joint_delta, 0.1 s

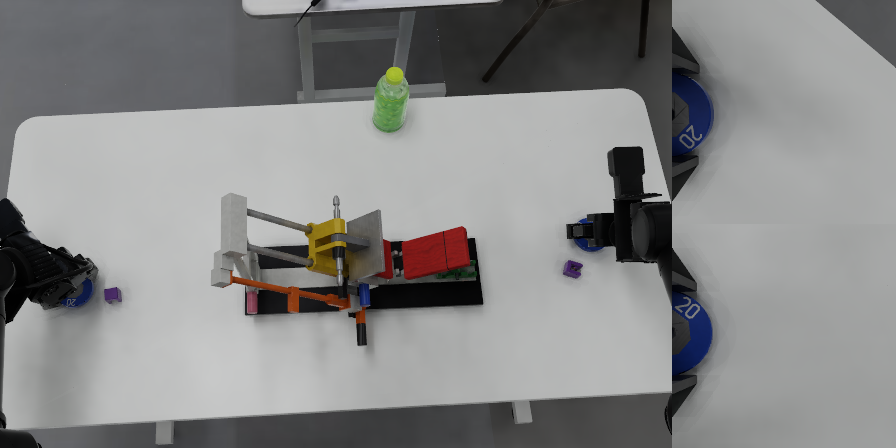R joints -49 -38 49 -42 -55 54 5, 546 -450 11, 34 -1 -94, -2 -100 0, 62. L joints -44 38 -34 -37 97 55 44, 499 455 11, 14 10 -99, 61 -79 0, 62. Camera 154 25 1107, 37 -2 -93, -6 -100 0

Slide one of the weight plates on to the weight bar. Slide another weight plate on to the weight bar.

R500500500499500500499459 L500500500500500499501459
